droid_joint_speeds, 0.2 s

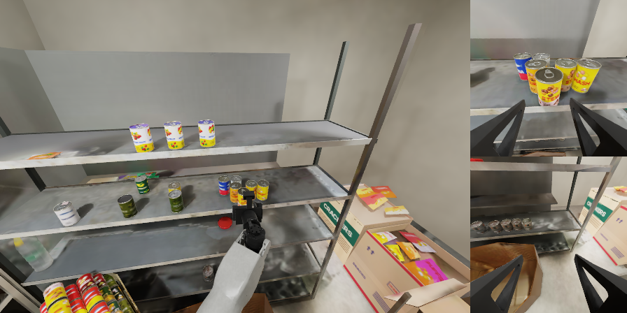R joints 15 -3 -1 62 -3 21 1, 438 -260 -422, 93 -1 -37, -1 -100 2, 89. L joints 15 4 -31 -98 21 28 -43, 693 24 67, 97 10 -21, 11 -99 1, 75. Torso joints -115. Base. Camera 148 62 582, 89 1 -46, 1 -100 0

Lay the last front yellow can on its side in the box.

[0.00, 0.00, 0.00, 0.00, 0.00, 0.00, 0.00, 0.01, 0.16, 0.00, 0.05, 0.32, 0.02, -0.09, 0.10, 0.15, 0.000, 0.000, 0.000, 0.00]
